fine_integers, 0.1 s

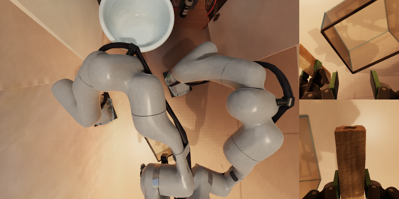R -590 -55 116, 0 1 -100, -100 -8 0, 38. L -457 1 233, 2 -35 -94, 95 -27 12, 55. Camera -109 41 962, 1 -10 -100, -35 -93 9
-58976,-5452,11612,-23088,21261,138,3787,-45684,70,23302,22792,16801,-2737,5486

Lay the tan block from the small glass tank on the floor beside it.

-59350,-5110,6905,-23089,21149,141,0,-45698,101,23291,22792,16801,-2737,5452
